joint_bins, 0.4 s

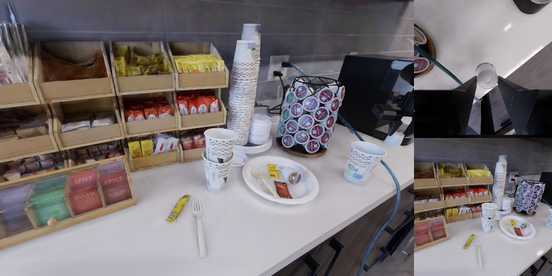R joints -39 129 127 -79 0 0, 364 -296 127, 12 -11 -99, -63 -78 1, 36. Camera 99 537 417, 80 -38 -47, -43 -90 2

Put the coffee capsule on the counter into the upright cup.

189 66 93 103 128 127 96
